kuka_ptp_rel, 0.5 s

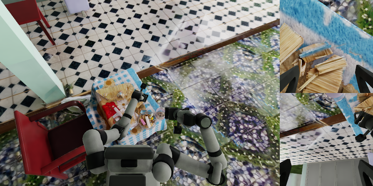R joints 52 82 116 -137 23 -66 -92, 278 -255 396, 58 -2 -82, 3 100 -1, 89. L joints -9 -22 -19 -78 -19 68 -10, 558 -73 71, 44 -24 -86, -45 -89 2, 74. Camera -99 -23 1267, 50 -2 -87, -1 -100 2

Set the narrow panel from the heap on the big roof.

L: PTP_REL {A1 0.33, A2 -0.97, A3 0.09, A4 1.71, A5 -0.80, A6 -1.21, A7 0.96}
L: GRIP(75.1)
